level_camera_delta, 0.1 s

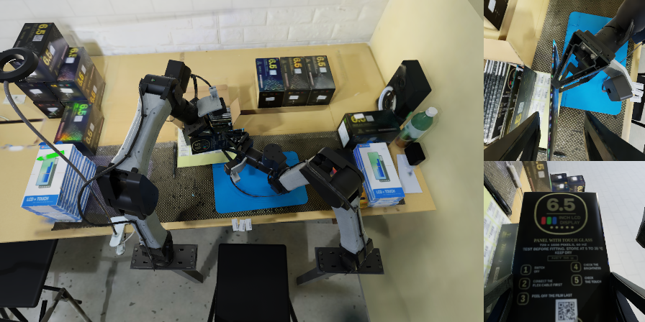R -55 812 495, -86 -2 50, 6 -100 6, 92. L -97 703 484, 50 86 13, 30 -3 -95, 44. Camera 948, 0 89 47, 100 0 0

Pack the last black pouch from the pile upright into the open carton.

R500484495503496506485 L505506514503502498501
